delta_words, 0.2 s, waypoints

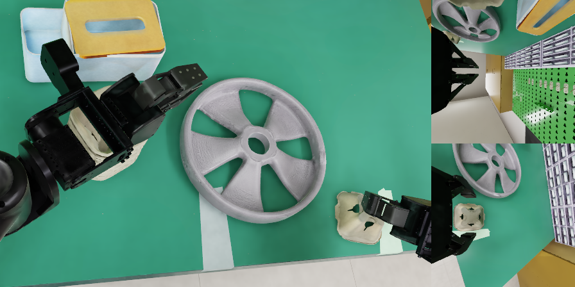R 607 790 332, 3 81 59, 100 1 -7, 85. L 185 624 412, 76 0 64, 0 -100 0, 14. Camera 887, 30 85 43, 94 -33 0

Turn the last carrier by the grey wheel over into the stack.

R right 4 down 39 tipnear 15 tipleft 1 close 1 L right 1 near 1 tipright 1 close 1
